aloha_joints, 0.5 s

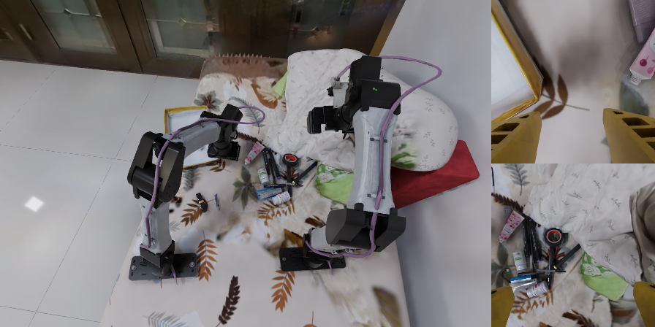R joints -12 78 98 -82 -6 -10, 283 -275 317, 48 -1 -88, -1 -100 0, 94. L joints -30 112 82 -47 -5 -17, 366 31 71, 24 -4 -97, -22 -98 -1, 49. Camera -179 -8 868, 54 -3 -84, -5 -100 0
[-0.531, 1.956, 1.436, -0.817, -0.084, -0.301, 0.52, -0.215, 1.364, 1.719, -1.437, -0.096, -0.180, 1.00]

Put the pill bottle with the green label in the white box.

[-0.964, 1.968, 1.441, -0.753, -0.484, -0.985, 0.51, -0.215, 1.364, 1.719, -1.437, -0.096, -0.180, 1.00]
